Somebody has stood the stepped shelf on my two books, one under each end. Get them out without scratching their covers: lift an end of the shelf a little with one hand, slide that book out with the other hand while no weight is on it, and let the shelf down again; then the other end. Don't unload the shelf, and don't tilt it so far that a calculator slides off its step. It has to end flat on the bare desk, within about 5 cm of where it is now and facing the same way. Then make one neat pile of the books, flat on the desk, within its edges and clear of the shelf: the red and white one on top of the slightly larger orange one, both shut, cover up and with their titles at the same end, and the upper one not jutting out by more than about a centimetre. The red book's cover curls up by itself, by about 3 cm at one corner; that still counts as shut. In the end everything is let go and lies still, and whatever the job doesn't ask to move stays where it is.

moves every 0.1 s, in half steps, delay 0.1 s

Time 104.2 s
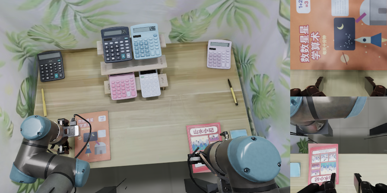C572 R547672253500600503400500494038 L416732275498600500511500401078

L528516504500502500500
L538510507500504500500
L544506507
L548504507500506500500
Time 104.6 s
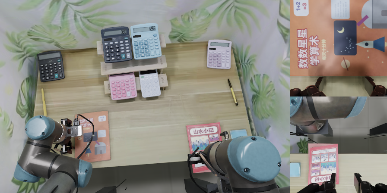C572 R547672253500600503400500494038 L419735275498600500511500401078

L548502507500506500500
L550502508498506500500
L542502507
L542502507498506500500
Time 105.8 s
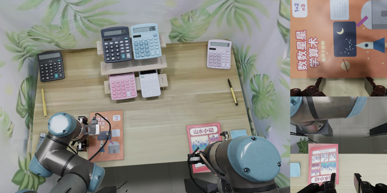C572 R547672253500600503400500494038 L435735277498600500504500400078

L544500505500506500500
L546500505
L548500505
L550500506500506500500
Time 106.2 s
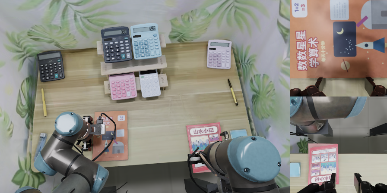C572 R547672253500600503400500494038 L440735278498600500502500400078

L552500504
L552500504
L544500503
L544500503500504500500
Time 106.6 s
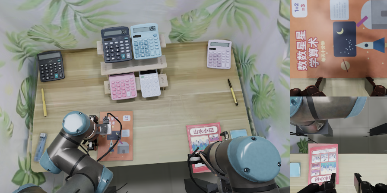C572 R547672253500600503400500494038 L446735278498600500500500400078

L544500503
L546500503
L548500501
L550500502500504500500
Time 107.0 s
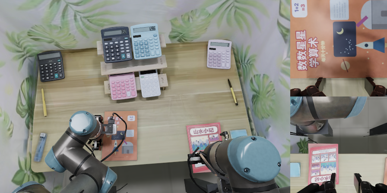C572 R547672253500600503400500494038 L451735279498600500499500400078

L552500502
L552500502
L544500501
L544500501
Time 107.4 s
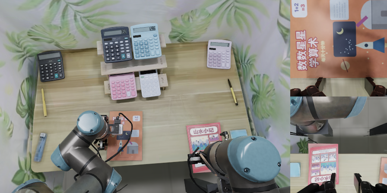C572 R547672253500600503400500494038 L457735279497600500498500400078

L544500501
L548500499
L550500500
L550500500
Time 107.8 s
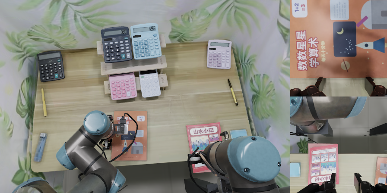C572 R547672253500600503400500494038 L462735279497600500498500400078

L552500498
L552500498
L542502499
L542502499
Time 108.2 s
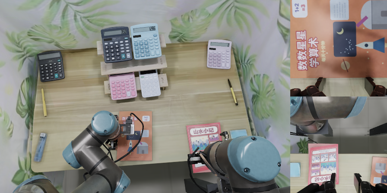C572 R547672253500600503400500494038 L468735279498600500498500400078

L544502497
L546500497
L550500498
L550500498
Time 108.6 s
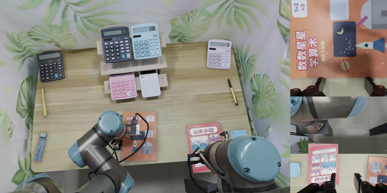C572 R547672253500600503400500494038 L473735278498600500498500400078

L550500498500498500500
L552500498
L542500497
L544500497
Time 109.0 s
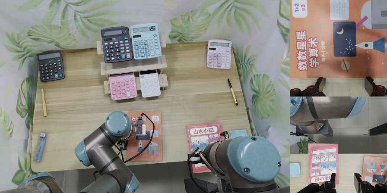C572 R547672253500600503400500494038 L479735278498600500498500400078

L544502497500498502500
L546502497498496502500
L548502497
L550500498500496500500
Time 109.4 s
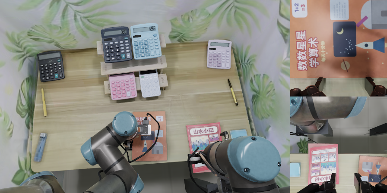C572 R547672253500600503400500494038 L484735278497600500499500400078

L550500496
L550500496500496500500
L542500497
L544500497500496500500
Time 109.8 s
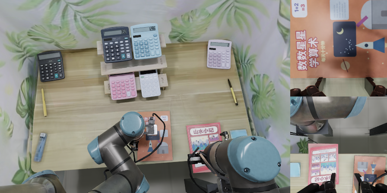C572 R547672253500600503400500494038 L490735278497600500501500400078

L544502497
L546502497500494500500
L548502497
L550500498498494500500
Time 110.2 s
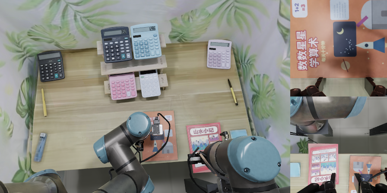C572 R547672253500600503400500494038 L495735277497600500503500400078

L552500498498494500500
L552500498498494500500
L544502497
L530502498
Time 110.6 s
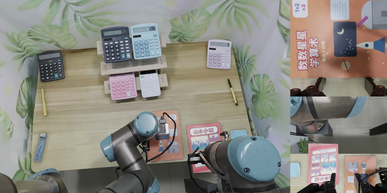C572 R547672253500600503400500494038 L501735277498600500506500400078

L520502497
L502460502
L486420505
L456392527
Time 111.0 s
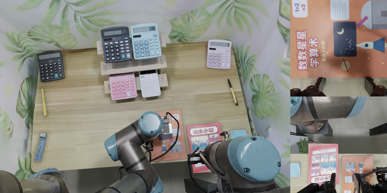C572 R547672253500600503400500494038 L503734277497600500507500400078

L426376549
L403378567
L388380580
L409410564
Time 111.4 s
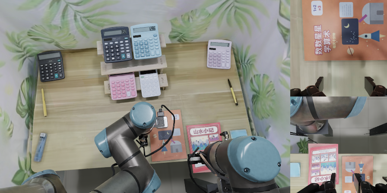C572 R547672253500600503400500494038 L496720282497600499507500400078

L405412567
L401412571
L390404578
L382398586
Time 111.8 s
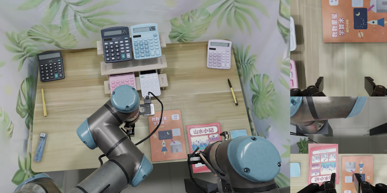C572 R547672253500600503400500494038 L484709291497600499507500400078

L377392589
L405418569
L403416569
L430440549
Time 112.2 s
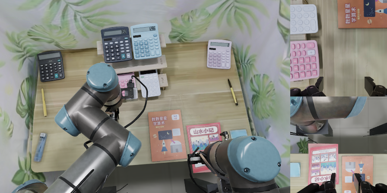C572 R547672253500600503400500494038 L470697301498600499507500400078

L451458535
L472476520
L487488511
L496496504
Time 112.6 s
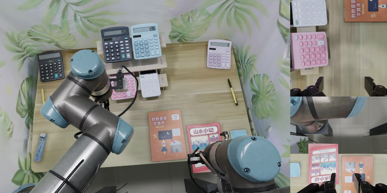C572 R547672253500600503400500494038 L463691306498600500507500400078

hold
L504504498
L506506496
L506506496
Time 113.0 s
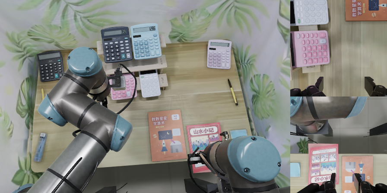C572 R547672253500600503400500494038 L462690306498600499507500400078

L506506494
L506506494
R500506500498500498500 L506506494
R500520496492500493500 L506506494
R501542490485502487500 L506506494
R501568482476502476500 L506504496
R504594470467502463500 L506504498
R507618458462502449500 L504502498
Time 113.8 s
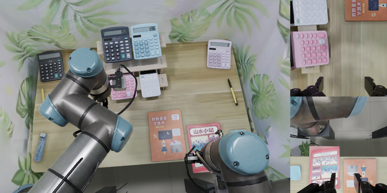C572 R547676252505600497400505494038 L463691306497600499507499400078

R512636447461498433500
R521648437466494417500
R529654430475486404500
R540654425488476393500
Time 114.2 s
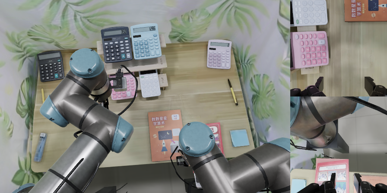C572 R548692246529594481404528491038 L463691306497600499507499400078

R550648425502466388500
R557638432516454385500
R562624440532440388500
R564610452544428397500
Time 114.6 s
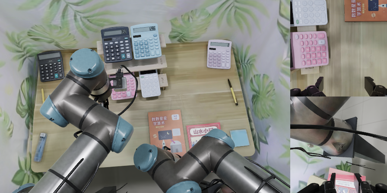C572 R553710237570570484429567480038 L463691306497600499507499400078

R561596464551418407500
R554582478556410420500
R547570487557408432500
R536560497554408446500
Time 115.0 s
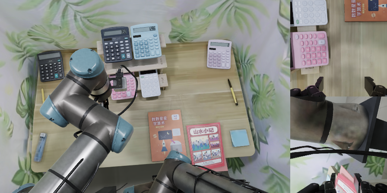C572 R560722232591535521469593479038 L463691306498600499507500400078

R528550502547412457500
R520540503540420469500
R514532505530434478500
R510522503521450485500
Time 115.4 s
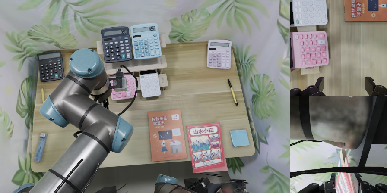C572 R564729232581509558494600493038 L463691306498600499507500400078

R506514502513468491500
R504508502508482495500
R502504500504490498500
hold
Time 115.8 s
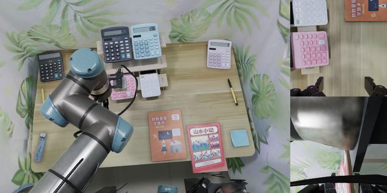C572 R565731232571501570500600499038 L463691306498600499507500400078

hold
hold
hold
hold
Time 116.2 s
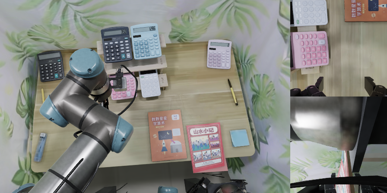C572 R565731232570500572500600500038 L463691306498600499507500400078

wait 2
R503502512
R504504524
R508504535
R509506541
R509506543
R509506543
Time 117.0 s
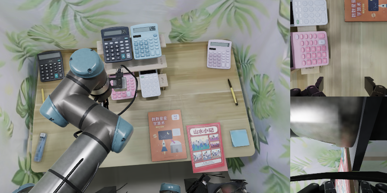C572 R566732236570500572500600500038 L463691306498600499507500400078

R509506539
R507504537
R508504531
R506502529
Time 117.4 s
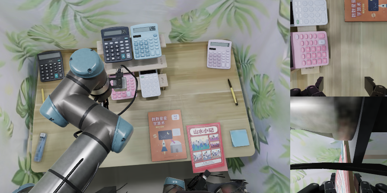C572 R567732240570500572500600500038 L463691306498600499507500400078

R506502525
R506502523
R507500521
R507500521
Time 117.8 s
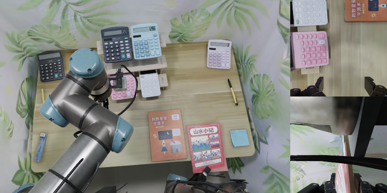C572 R567733243570500572500600500038 L463691306498600499507500400078

R505500514
R503500510500502500463
R504500506500502500463
R502500504500502500463
